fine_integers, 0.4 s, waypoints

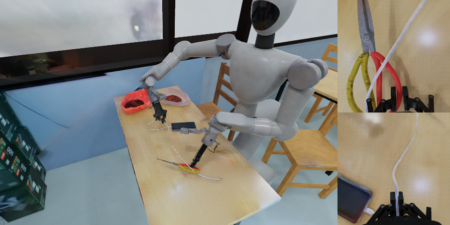R 423 -260 91, 0 70 -71, 100 0 0, 4. L 447 62 29, 60 4 -80, -64 -57 -51, 10. Camera 872 494 799, -44 -68 -59, -84 54 0
42263,-26038,9126,-17578,-17660,-7246,364,44711,6196,2909,-24048,12331,-7785,1023

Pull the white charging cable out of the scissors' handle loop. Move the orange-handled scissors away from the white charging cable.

44390,-29377,8485,-18153,-17170,-7482,0,47165,10739,2707,-23756,10515,-8060,0
